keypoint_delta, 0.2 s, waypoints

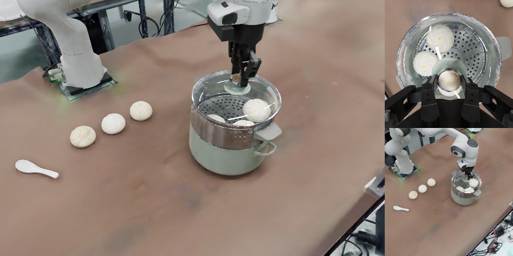R 125 426 595, 0 100 0, -29 1 96, 41. Camera 718, 1 72 69, 100 -1 0

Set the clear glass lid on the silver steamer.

R498500502487501539510500462
